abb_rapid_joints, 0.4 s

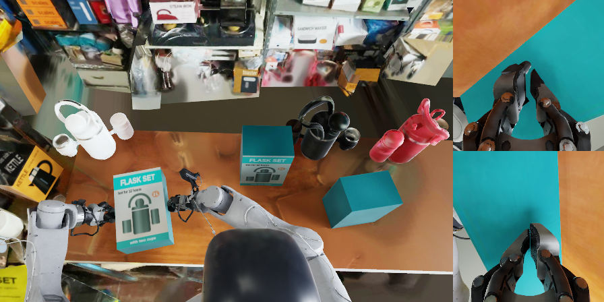R joints -22 -97 5 -48 41 17 26, 444 268 84, 12 82 -56, 2 -57 -82, 0. L joints 71 -31 -81 -64 -27 38 -71, 407 465 76, 32 -57 -76, 84 -21 50, 0. Camera 75 30 1210, 47 2 -88, 3 -100 0
T_ROB_R: MoveAbsJ [-22.0,-97.4,5.1,-47.8,40.7,16.7,26.0], vmax, fine, tool0;
T_ROB_R: g_MoveTo 0.0;
T_ROB_L: MoveAbsJ [71.2,-30.9,-81.4,-64.1,-27.0,37.7,-71.0], vmax, fine, tool0;
T_ROB_L: g_MoveTo 0.0;

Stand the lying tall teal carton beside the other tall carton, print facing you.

T_ROB_R: MoveAbsJ [-19.3,-87.2,5.7,-65.2,26.7,15.5,15.0], vmax, fine, tool0;
T_ROB_L: MoveAbsJ [70.5,-32.3,-84.9,-74.7,-26.7,24.9,-63.0], vmax, fine, tool0;
